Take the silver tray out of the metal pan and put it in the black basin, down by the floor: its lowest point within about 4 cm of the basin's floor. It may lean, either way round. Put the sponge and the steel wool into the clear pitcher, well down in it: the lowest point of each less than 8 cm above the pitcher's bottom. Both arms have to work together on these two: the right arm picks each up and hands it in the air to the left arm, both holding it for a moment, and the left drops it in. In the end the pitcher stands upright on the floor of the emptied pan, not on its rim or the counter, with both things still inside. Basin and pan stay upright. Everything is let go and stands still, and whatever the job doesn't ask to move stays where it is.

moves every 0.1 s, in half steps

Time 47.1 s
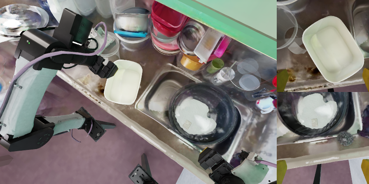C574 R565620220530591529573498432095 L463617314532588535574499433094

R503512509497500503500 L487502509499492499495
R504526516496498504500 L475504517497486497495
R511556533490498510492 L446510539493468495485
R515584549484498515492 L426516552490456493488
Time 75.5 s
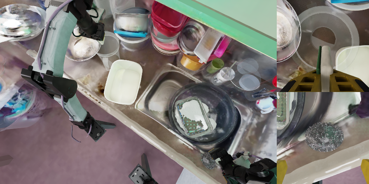C574 R590672208498600498545499411094 L450629353508596528597500474007

R494558497 L502548517
R496580496 L503564527
R501590499 L506562536509498497493
R510592505 L510552540513498496493
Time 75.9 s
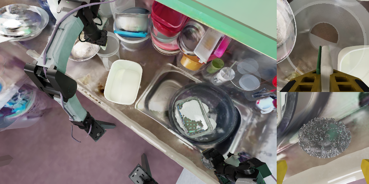C574 R586683206497600498545499411094 L450643354506597522597500475007

R517580509 L508532539516500496493
R517572509 L509520533514500495493
R512556508 L506506524513500496528
R508546506 L505498517510500496528
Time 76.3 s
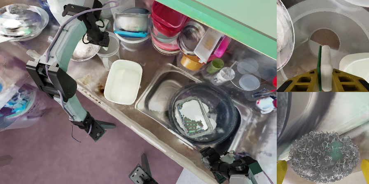C574 R588691206499600498545499411094 L450648357507596525597500475023

R504538504 L505494512509500497521
R500536503 L504494507506500497500
R499530501 L501480499
R496526501 L499464493
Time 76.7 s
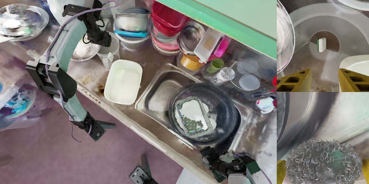C574 R589694207501600499545499411094 L451648358507596527597500475034

R496522501498500507500 L501428475
R494520500498500507500 L503394459504500496500
R493520501498500507500 L523384424503502486500
R494520500498500507500 L544392391499506479500
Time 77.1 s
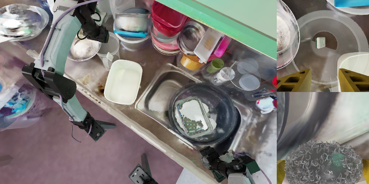C574 R589694207501600499545499411094 L450637357508595530597499475034

R494518500498500507460 L570422361498508469509
R494516500498500507460 L596448348496510460509
R493516498497500506460 L608476346495510456510
R493516498498500504460 L613480363496508452506
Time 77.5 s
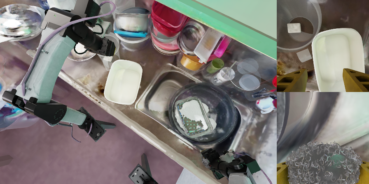C574 R589694207500600499545499411068 L461628333522593528594487469044

R493516498498500504460 L616480376499506449508
R493516498498500504460 L616474381501506448505
R492500500 L618472380501504445506
R493482498 L616468381501504445500
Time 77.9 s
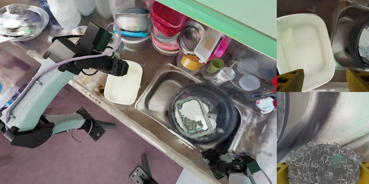C574 R589694207500600499545499411068 L479627309545586525586467461054

R490442501 L615468383499502446500
R487400504 L613466387499502446500
R475360526503502509490 L600468405498498450500
R460334545507506510490 L588470424497494456500
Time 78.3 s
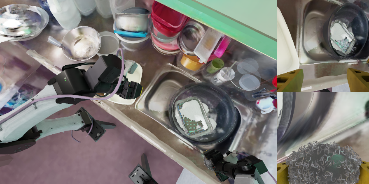C574 R589684208496600498545500411068 L494626287563575519573450454055

R424344576511512520490 L568468453499490463500
R389370595513516532490 L552470471501490469500
R364400607515522543490 L533472489501490477500
R359414609515526546490 L520476498502490482500
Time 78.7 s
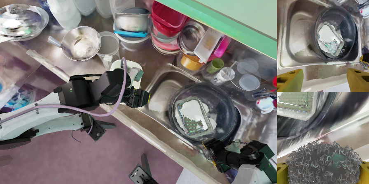C574 R577668224485599503542510410068 L501625282570569520569443456055

R363414611515528546490 L513478505502492487500
R368416614517530545490 L510482502502496490500
R370418615517530547490 L507484499502498490500
R371422617515532549490 L507484499502498490500
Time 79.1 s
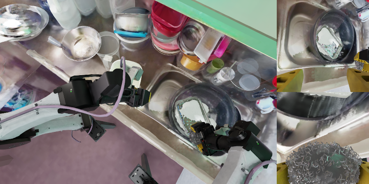C574 R559658243467594513532524408068 L502623282571567522569441458055

R371424617514532550490 L507486499500498492500
R374422617515530549490 L504492499
R375420618517530550490
R377418620517530550490
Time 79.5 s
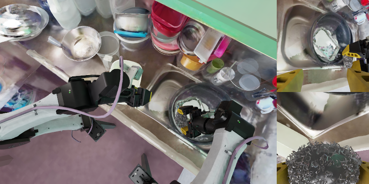C574 R543651259453585522519534408068 L502622282573565522567439458055

R379418620517530550490
R385418623517528547490
R401422614517526545490
R414424604517524539490
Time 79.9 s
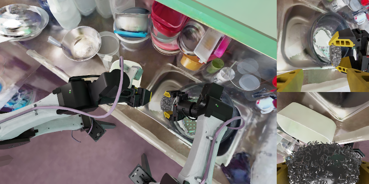C574 R524643279439572533500541409068 L502622282573565522567439458055

R438436580514520533490
R454442562513516526490
R473450541512512519490
R483458526511508512490
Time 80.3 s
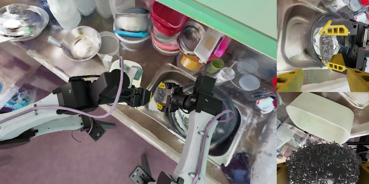C574 R518640286434565538489542410068 L502622282573565522567439458055

R488462517510504507490
R488466511511500506490
R488466508510498505490
R487466507510498505490
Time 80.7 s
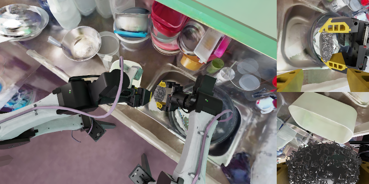C574 R518638287434563540486543411068 L502622282573565522567439458055

R488470505508498503490
R491480503506500503490
R494486500
R499488499
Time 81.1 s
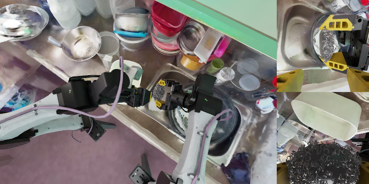C574 R516636288432561541486544411068 L502622282573565522567439458055

R500490497
R500490497
R500490497
R500492497
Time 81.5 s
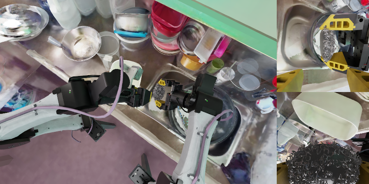C574 R516636288433561542486545412068 L502622282573565522567439458055

R500494497
hold
hold
R500504500
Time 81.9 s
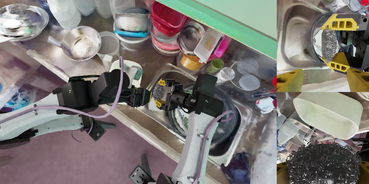C574 R516634288433561542486546412068 L502622282573565522567439458055

R500504500
R500504500
R500504500
R500504500
R500504500
R500504500
R500504500 L511508503
R501504499 L524516505
R500504500 L551530510
R501504499 L573542517
R501504499 L577542521
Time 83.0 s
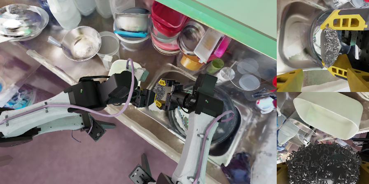C574 R516634288433561543486546412068 L507626282572567521568440457055

R501504499 L570532522
L554512520503496492500
R500504500 L546502517503496492500
R500504500 L535502514502496493500
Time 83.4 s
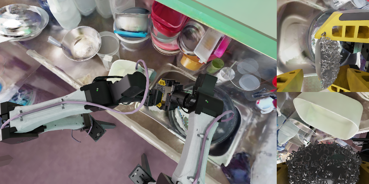C574 R516635288433561543486546412068 L514632284572567520568441457055

L531504512502496496500
L524502511502496496460
L519500509502496496460
L515498510500496494462
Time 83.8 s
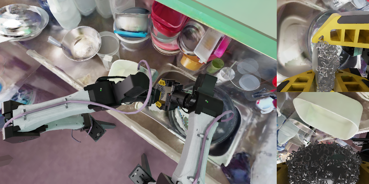C574 R516635288433561542486545412068 L516632284572567521568441457018

L514496509500496494482
L515496508500496494483
L514496509500496494483
L514496509502498496483
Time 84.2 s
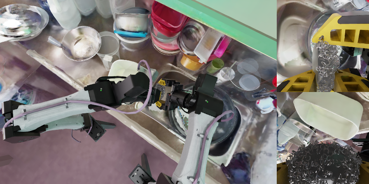C574 R517635288433561543486546412068 L516632285572566521568441457018

L512496508
L511496506
R496500498 L508496506
R494500497 L507494505
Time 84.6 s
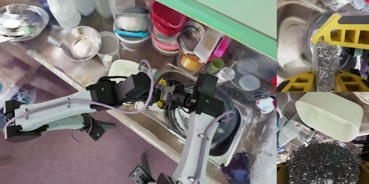C574 R517635289434562544486547413068 L517633285572566521568440457018

R493500495 L506494503
R492498497 L504494502
R492498497 L504494502
R492498497 L504494502
R492498497 L504494502
R493498495 L503494503
R493498495 L503494503
R493498495 L504494502
R493498495 L503494500
R493498495498498504528 L504494502
R493498495498498504528 L503494503
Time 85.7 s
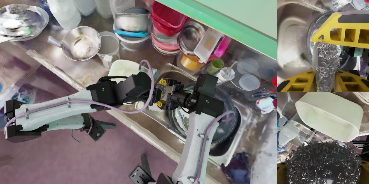C574 R518635289435562544486547413070 L517633285572566522568440457018

R494498497498498504524 L503494503
R510502505 L492500497
R530498500503504492500 L489502494
R541488494503504489500 L489502494
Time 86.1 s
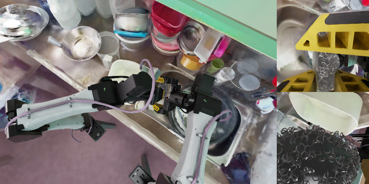C574 R514634287430559540486544411094 L519632286574564522566438457018

R562476470505500482500 L478492493
R585466448505498473500 L465484492
R602486413506494451500 L437476506498498510490
R605506386504486431500 L411470522498496515490
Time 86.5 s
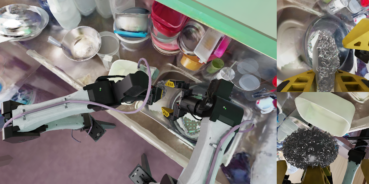C574 R524629279435564542491548413094 L516628287574563524567439458018

R600518364505480414500 L392480557498494527490
R602514354508476405500 L380498573494498538490
R607512354508474400500 L374520582493500548490
R616516360508474397500 L374534576488504552490
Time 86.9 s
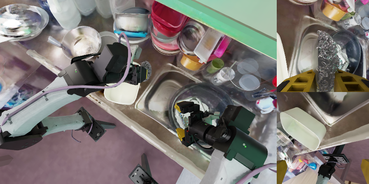C574 R534630259455580539514550414094 L501620303566567534575445464018

R620520364507472396500 L380544570484508556490
R627520369507472396500 L381544566481510556490
R631514373507472393500 L380538565480510552490
R633508376508472391500 L380534562480508549490
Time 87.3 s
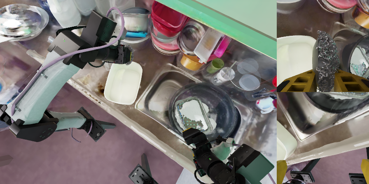C574 R547634232491591539545539420094 L481621324544582537589465471018

R633504379507472393500 L380530562478508547490
R633498382504472393500 L386528562480508546490
R623492400504472401500 L386528562480506546490
R612488415501472409500 L384530561477504546490
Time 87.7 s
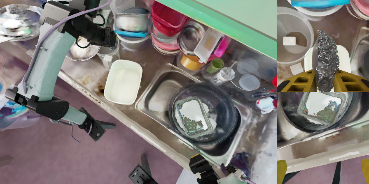C574 R559638214520588543561523424094 L467620340530588538594479474018

R591480443501474425500 L398528549479502542490
R576478462500478438500 L409530538479502536490
R557474482500484453500 L432530512479504530490
R544476492500490465500 L448528499481504523490
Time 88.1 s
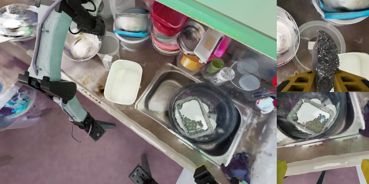C574 R568638206536580547573508432094 L452620354513592538597496477018

R537476496500496473500 L468526483481504515490
R533480494498500477500 L480528475481504509490
R531482493498504480500 L487526474481504506490
R530484491499506482500 L490526474481504506490
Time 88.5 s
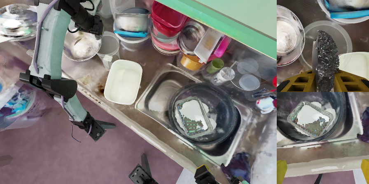C574 R568638206537579549575505434094 L450620354510592538597499476018

R527486491499506484500 L490526474481502504490
R523490492498506489500 L491526476481502504490
R516494494497504491500 L494524479484502504490
R509498495 L496522484486502502490
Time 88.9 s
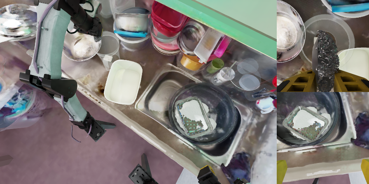C574 R572636206543576548574500433094 L449621352508594534597500476018

R504500496 L500516489490502501490
L503512494494500500490
L501506499
hold
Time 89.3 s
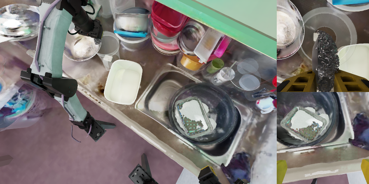C574 R572636205545576547574499432094 L448624351507595530597500475018

L501496501
L501494501
L501494501
L501494501
L501494501
L501494501
L501494501
L501494501
L503510506
L504524510
L508558520500500500490
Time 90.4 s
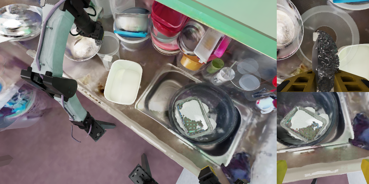C574 R572636205545576547574499432094 L449628352507596527597500475018

L510576529
L513580534506500497490
L514574542510500496490
L515546540513502496490
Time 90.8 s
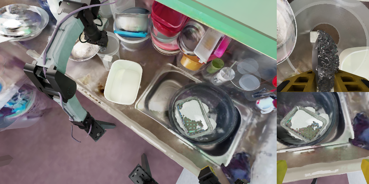C574 R572636205544576547574499432094 L449644354506597523597500475018

L513530534513500496490
L510510526511500498528
L508504514507500499528
L505498506504502499522
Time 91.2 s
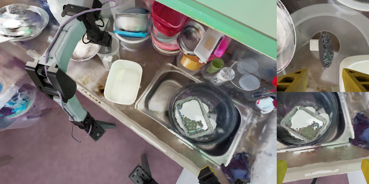C574 R572636205544576547574499432094 L450647358507596528597500475043

L504500502
L504502499
L503502497
L502502496
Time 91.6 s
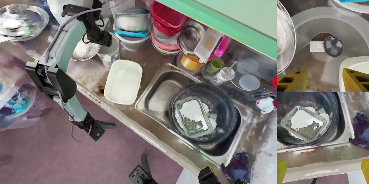C574 R572636205544576547574499432094 L451647359507596529597500475044

L502500496
hold
hold
L497486497503492500500
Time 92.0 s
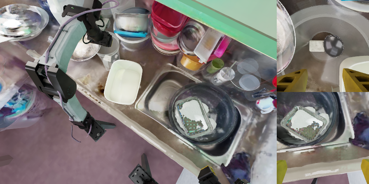C574 R572636205544576547574499432094 L451647358507596528597500475044

L496476496508484500500
L488458490515466502500
L481440485524450502500
L467438482534432504500
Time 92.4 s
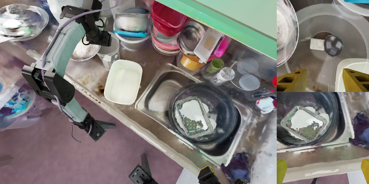C574 R572636205544576547574499432094 L450643356504594534599500488044

L454444480541420506500
L441464478542412507500
L434476482544408509500
L438482489542414507500
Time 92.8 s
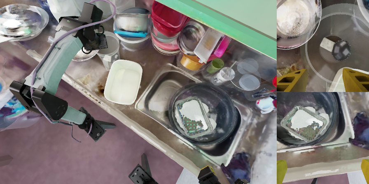C574 R572636205544576547574499432094 L444639349486587546597503525044

L439482493539422507500
L450480500535438506500
L459480500530450505500
L470480503521466505500
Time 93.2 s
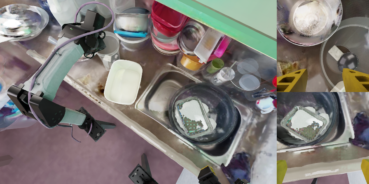C574 R572636205544576547574499432094 L439639348471581551586499550044

L479482503515478505500
L484484504511486506500
L486486502510490507500
L487486501507492507500
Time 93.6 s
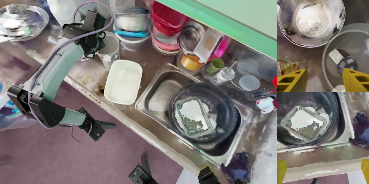C574 R572636205544576547574499432094 L439639348469580551584498555044

L487488501507494507500
L490490501505494506500
L493492501504496504500
L496496501
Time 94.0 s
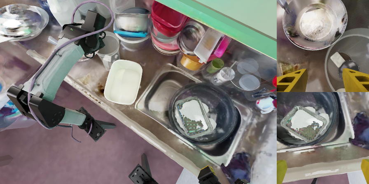C574 R572636205544576547574499432094 L437638348465577553582499557044

hold
hold
hold
hold
L498512504
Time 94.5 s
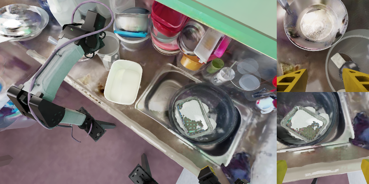C574 R572636205544576547574499432094 L437637349464577553582499557044

L495526510
L491548519
L489564526
L488564528
